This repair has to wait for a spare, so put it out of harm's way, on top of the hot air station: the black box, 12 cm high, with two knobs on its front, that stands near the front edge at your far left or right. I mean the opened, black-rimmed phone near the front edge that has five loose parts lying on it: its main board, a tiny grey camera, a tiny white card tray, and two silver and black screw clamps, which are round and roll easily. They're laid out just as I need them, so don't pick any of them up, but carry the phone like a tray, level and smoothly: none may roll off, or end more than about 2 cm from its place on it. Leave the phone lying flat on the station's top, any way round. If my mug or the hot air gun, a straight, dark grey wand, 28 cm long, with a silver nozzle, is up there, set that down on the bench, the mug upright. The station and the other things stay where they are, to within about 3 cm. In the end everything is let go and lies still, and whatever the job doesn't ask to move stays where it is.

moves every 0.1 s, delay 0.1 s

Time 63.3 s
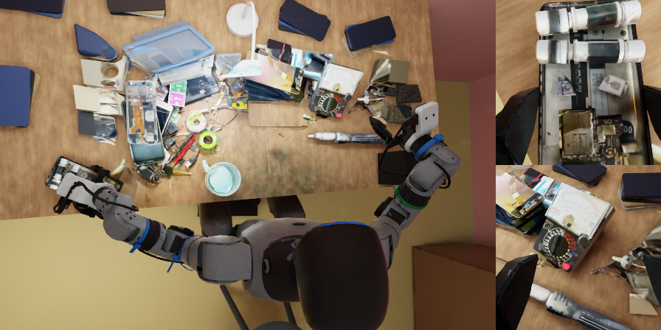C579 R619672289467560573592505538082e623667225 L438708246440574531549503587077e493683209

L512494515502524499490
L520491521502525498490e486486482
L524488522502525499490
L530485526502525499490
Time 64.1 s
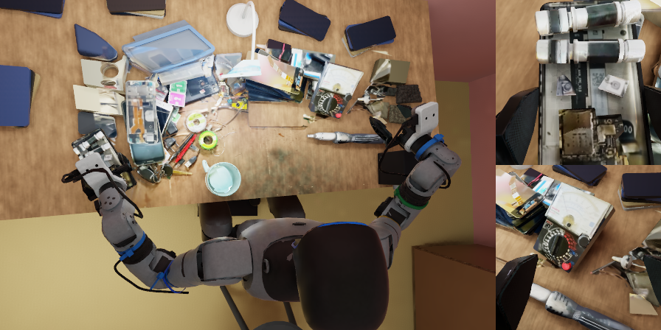C579 R619672289467560573592505538082e623667225 L455701261470574560590501543077e484674200

L542486525501524499490
L543486524501524499490
L544486523501525499490e487485512
L544488521500525499490e487484513
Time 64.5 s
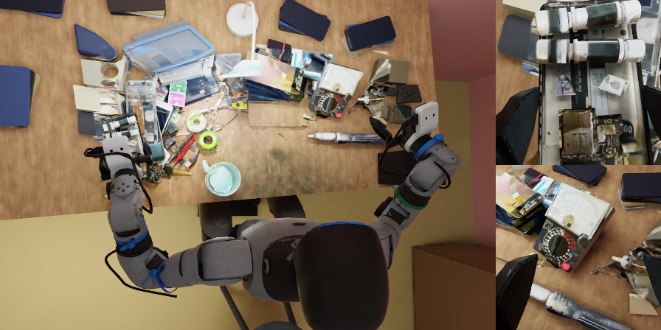C579 R619672289467560573592505538082e623667225 L469696270491575566599501513077e480669204

L546488521501525498490
L548489520501524498490
L547490519501524499490
L548492516501524499490
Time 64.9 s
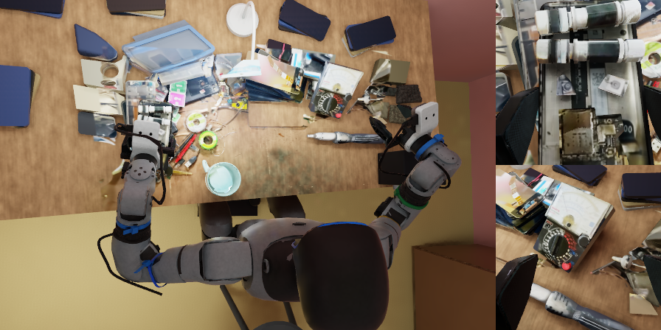C579 R619672289467560573592505538082e623667225 L486692278512574566598500481077e476664211

L547494514501524499490
L548496512501525498490e497488524
L548497512501525499490e500489527
L546500510501524499490
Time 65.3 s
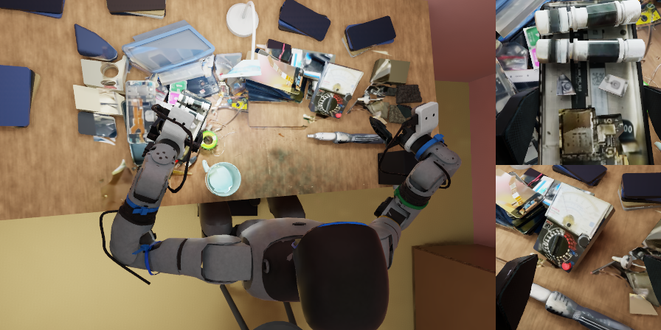C579 R619672289467560573592505538082e623667225 L505691283534574558587499450077e475661220

L546501509501523499490
L545505505500523500490
L546506504501523500490
L546509500501524500490
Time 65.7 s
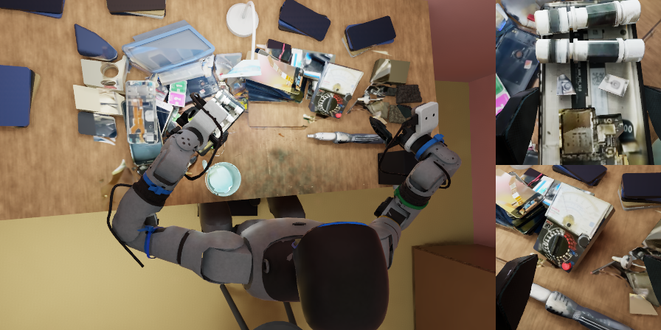C579 R619672289467560573592505538082e623667225 L522692284551574544567498426077e477660230

L546510499501524500490
L546512496502524500490
L546514495502524500490
L544518490502524500490
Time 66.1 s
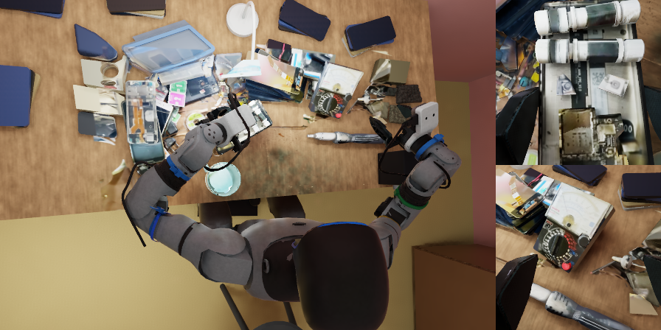C579 R619672289467560573592505538082e623667225 L541699280563574523537497407077e484663239

L544520489503523499490
L537521487503520499490
L533519488504518499490
L524515492504513499490
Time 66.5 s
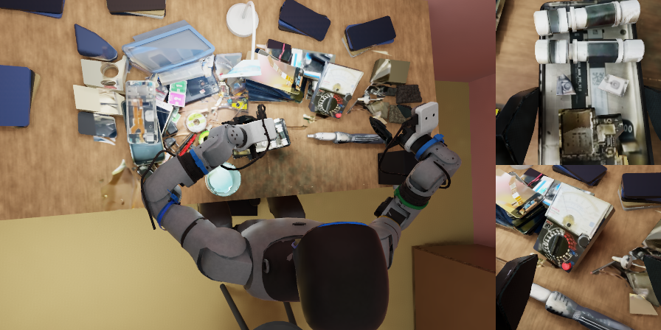C579 R619672289467560573592505538082e623667225 L552707274567574508516496401077e489667243

L520510495504510499490
L513506500504506499490
L510504501503504499490
L507504505503502498490
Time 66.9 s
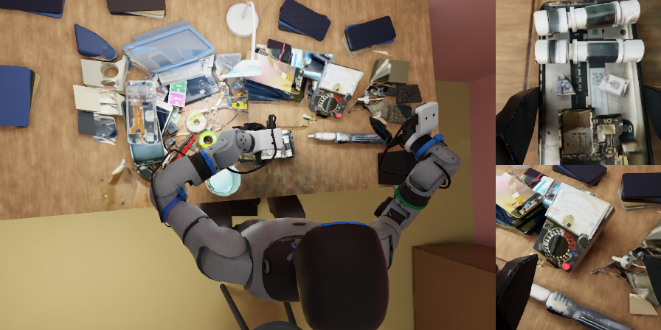C579 R619672289467560573592505538082e623667225 L556712270567574502506497400077e492669243

L507505506502501498490e507509498
L506504507503500498490e507508498
L502505508
L500504506
